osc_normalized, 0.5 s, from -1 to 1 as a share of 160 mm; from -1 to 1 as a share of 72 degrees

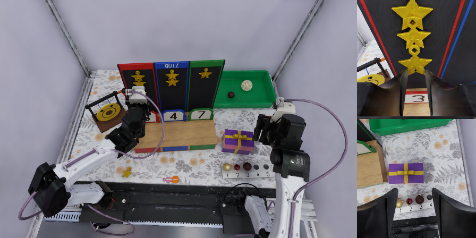R 226 -331 304, 82 -8 -57, -10 -99 0, 58. L 365 153 293, 100 9 -4, 9 -100 -4, 31. Camera -148 -20 999, 51 1 -86, 4 -100 1

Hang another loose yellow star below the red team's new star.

[0.000, 0.000, 0.000, 0.000, 0.000, 0.000, -0.38, 0.043, 0.007, 0.002, 0.000, 0.000, 0.000, 0.57]
